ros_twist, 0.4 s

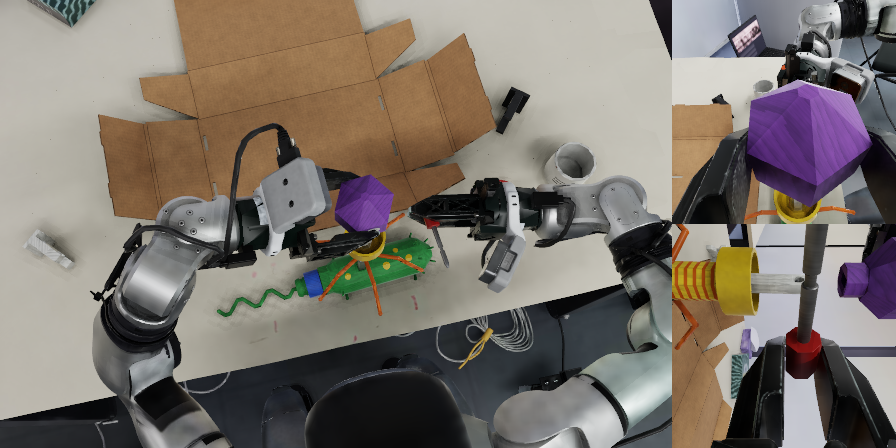R 266 -103 219, 21 98 0, 1 0 100, 13. L 261 -33 303, 1 -94 -35, -100 -2 1, 53. Camera 76 37 933, 27 -6 -96, -23 -97 0

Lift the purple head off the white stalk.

right_twist: {linear: {x: 0.000, y: 0.000, z: 0.000}, angular: {x: 0.00, y: 0.00, z: 0.00}}
right_gripper: {position: 0.000}
left_twist: {linear: {x: -0.003, y: 0.126, z: -0.008}, angular: {x: 0.01, y: -0.01, z: 0.07}}
left_gripper: {position: 0.012}
